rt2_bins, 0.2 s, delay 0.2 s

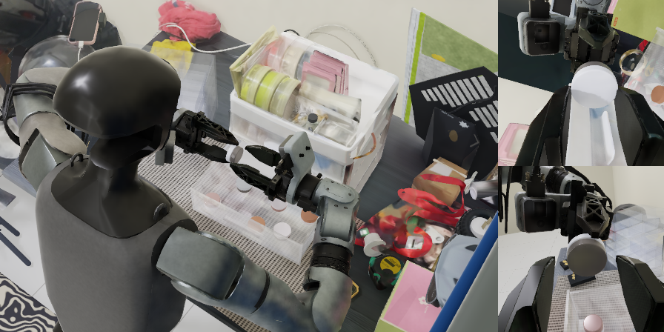R 239 -19 234, -11 99 1, 97 11 -22, 43. L 240 10 233, 11 -99 0, -31 -3 -95, 29. Camera -275 -425 1093, 47 37 -80, 61 -79 0

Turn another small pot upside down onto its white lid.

0 129 126 129 128 128 128 118 128 128 128 128 128 128 200
